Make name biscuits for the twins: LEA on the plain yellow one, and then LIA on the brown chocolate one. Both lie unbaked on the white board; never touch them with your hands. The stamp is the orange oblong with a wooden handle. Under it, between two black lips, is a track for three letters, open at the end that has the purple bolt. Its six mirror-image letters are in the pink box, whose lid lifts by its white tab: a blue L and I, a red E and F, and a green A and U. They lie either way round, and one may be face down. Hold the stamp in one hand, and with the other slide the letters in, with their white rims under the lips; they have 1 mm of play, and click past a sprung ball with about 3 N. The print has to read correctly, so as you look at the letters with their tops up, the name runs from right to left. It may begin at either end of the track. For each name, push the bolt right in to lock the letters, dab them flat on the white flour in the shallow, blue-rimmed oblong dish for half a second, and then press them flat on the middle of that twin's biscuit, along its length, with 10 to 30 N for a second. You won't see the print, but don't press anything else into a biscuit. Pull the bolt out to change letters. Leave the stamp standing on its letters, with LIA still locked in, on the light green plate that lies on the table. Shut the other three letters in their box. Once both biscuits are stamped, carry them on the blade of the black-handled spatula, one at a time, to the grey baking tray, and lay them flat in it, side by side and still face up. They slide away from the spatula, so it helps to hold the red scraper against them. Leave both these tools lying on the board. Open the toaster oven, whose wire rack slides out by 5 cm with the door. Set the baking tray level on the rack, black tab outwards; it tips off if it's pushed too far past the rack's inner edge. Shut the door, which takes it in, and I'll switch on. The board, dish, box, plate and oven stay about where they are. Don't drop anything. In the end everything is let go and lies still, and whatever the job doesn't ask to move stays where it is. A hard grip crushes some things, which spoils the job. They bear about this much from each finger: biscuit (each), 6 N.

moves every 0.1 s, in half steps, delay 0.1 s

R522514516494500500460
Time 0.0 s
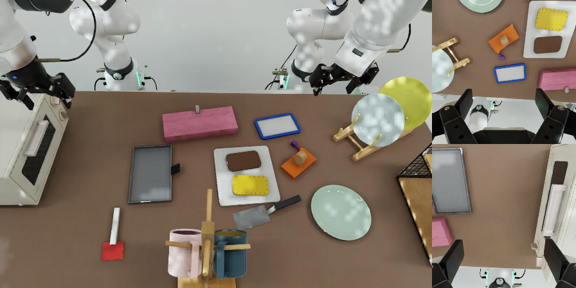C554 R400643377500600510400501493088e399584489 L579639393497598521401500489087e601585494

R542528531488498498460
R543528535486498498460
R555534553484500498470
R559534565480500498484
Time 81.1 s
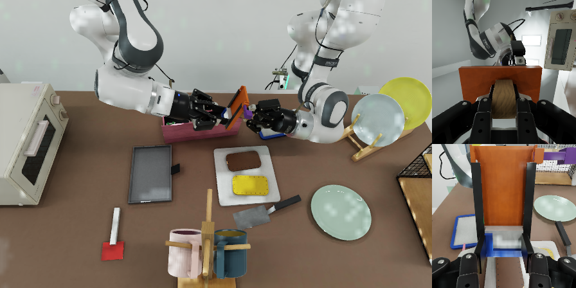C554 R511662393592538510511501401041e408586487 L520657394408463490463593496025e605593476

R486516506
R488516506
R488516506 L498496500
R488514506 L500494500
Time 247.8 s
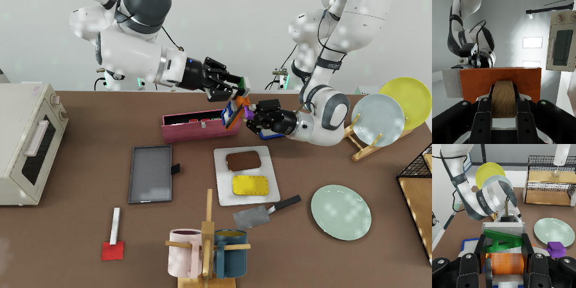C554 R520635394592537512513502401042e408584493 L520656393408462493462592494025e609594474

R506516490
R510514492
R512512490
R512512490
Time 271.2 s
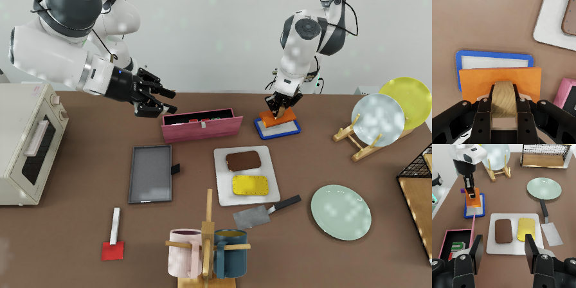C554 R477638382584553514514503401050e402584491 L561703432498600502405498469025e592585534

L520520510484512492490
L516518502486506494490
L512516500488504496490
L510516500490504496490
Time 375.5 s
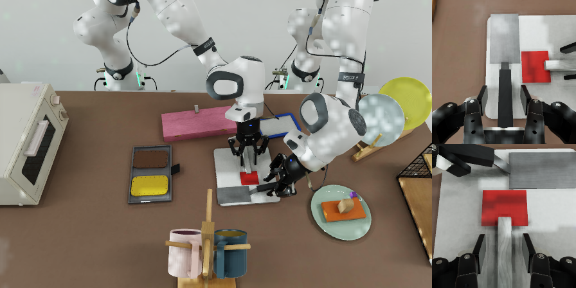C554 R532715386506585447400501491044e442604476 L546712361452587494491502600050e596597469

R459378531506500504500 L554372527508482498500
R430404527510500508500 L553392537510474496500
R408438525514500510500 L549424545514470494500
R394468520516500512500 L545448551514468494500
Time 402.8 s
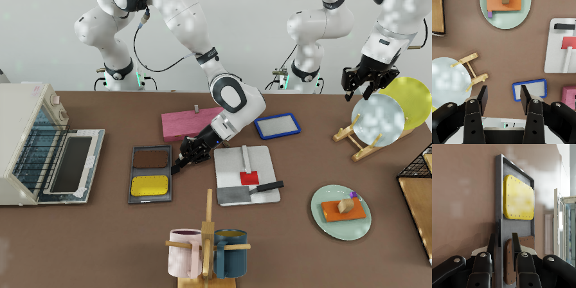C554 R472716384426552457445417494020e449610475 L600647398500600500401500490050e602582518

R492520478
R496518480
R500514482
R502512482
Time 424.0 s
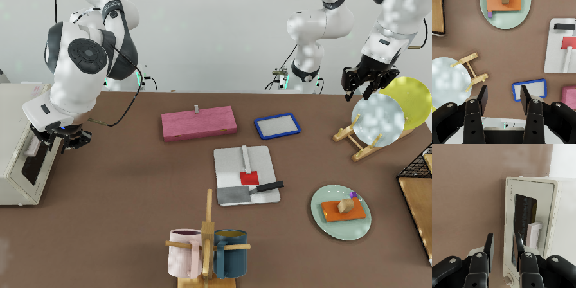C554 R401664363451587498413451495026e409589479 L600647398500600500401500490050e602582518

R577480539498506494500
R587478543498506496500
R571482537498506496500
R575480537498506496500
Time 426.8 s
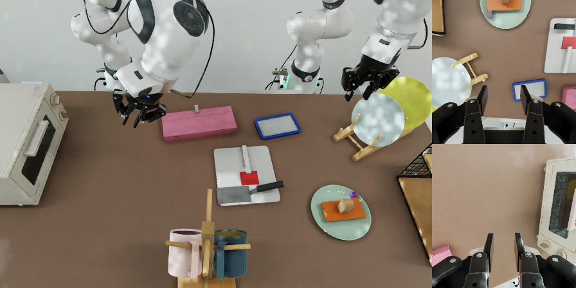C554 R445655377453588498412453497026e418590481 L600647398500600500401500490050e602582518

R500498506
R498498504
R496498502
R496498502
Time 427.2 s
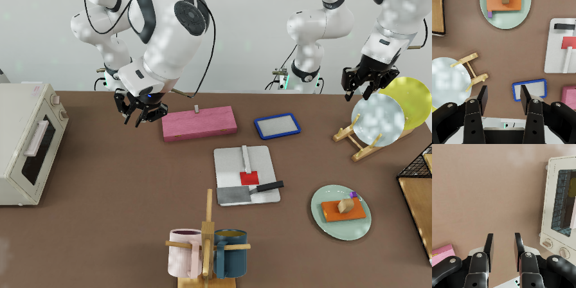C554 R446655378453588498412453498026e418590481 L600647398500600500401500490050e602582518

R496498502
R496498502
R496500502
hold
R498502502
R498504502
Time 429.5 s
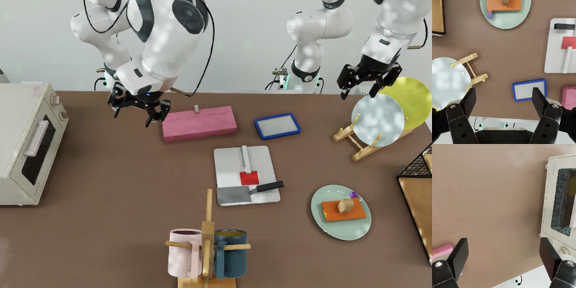C554 R445654378454589498411454498080e418590481 L600647398500600500401500490080e602582518

hold
hold
hold
hold
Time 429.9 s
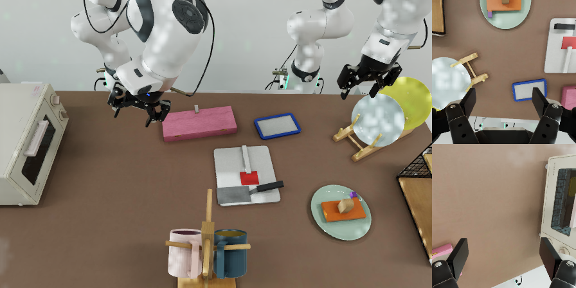C554 R445654378454589498411454498080e418590481 L600647398500600500401500490080e602582518

hold
hold
hold
hold
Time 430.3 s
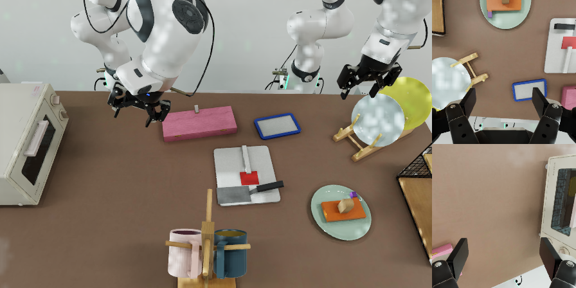C554 R445654378454589498411454498080e418590481 L600647398500600500401500490080e602582518

hold
hold
hold
hold
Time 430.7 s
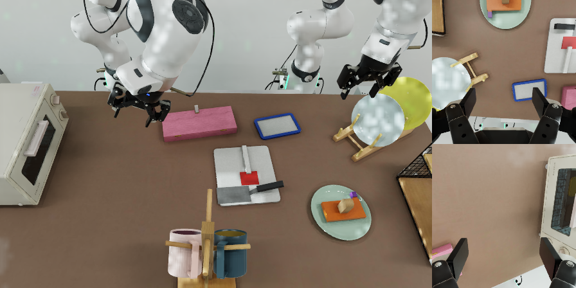C554 R445654378454589498411454498080e418590481 L600647398500600500401500490080e602582518

done
